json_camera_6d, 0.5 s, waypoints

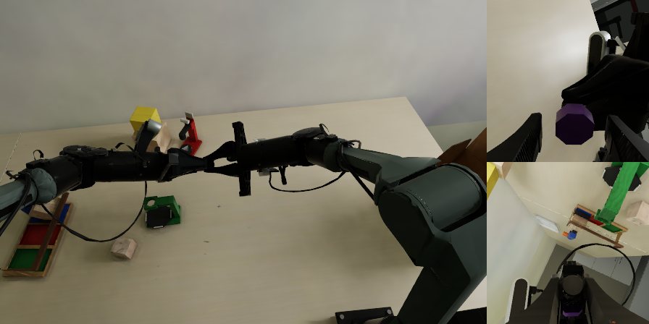R -74 5 622, -92 16 35, 10 98 -17, 20. L -103 9 608, 84 1 54, 53 -19 -82, 50. Camera 723, 0 -57 -82
{"right": {"position": [-0.074, 0.005, 0.622], "rotation": [0.374, 0.123, 0.919, 0.104, 0.979, -0.173], "gripper": 0.020}, "left": {"position": [-0.103, 0.009, 0.608], "rotation": [-0.097, -0.981, 0.169, 0.531, -0.195, -0.824], "gripper": 0.050}}

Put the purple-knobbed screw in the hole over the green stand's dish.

{"right": {"position": [-0.074, 0.005, 0.622], "rotation": [0.376, 0.123, 0.918, 0.103, 0.980, -0.173], "gripper": 0.004}, "left": {"position": [-0.102, 0.007, 0.610], "rotation": [-0.095, -0.981, 0.167, 0.528, -0.192, -0.827], "gripper": 0.014}}
